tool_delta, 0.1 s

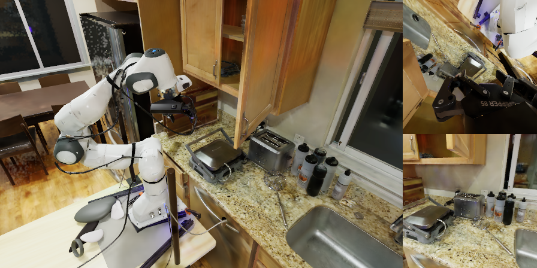R -82 512 888, 22 94 26, -94 14 30, 84. Camera 1060, 0 55 84, 100 0 0

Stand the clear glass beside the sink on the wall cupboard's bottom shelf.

R479515517505506511500
